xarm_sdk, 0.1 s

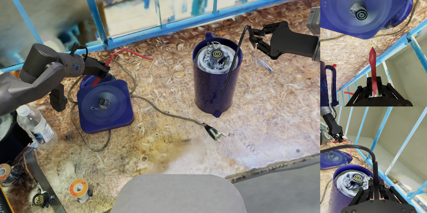R 568 -136 291, 37 93 -9, 86 -30 41, 11. L 557 261 183, 62 -24 -75, 55 81 20, 10. Camera -4 -9 845, 54 13 -83, 9 -99 -9
right.set_servo_cartesian([568.3, -135.6, 291.4, 101.8, -65.2, 147.7])
right.set_gripper_position(131)
left.set_servo_cartesian([557.2, 261.2, 183.1, 165.1, 39.4, 136.1])
left.set_gripper_position(114)

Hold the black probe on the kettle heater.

right.set_servo_cartesian([575.3, -129.8, 299.3, 100.7, -66.4, 148.5])
right.set_gripper_position(0)
left.set_servo_cartesian([559.4, 259.7, 190.3, 164.6, 39.8, 135.6])
left.set_gripper_position(0)
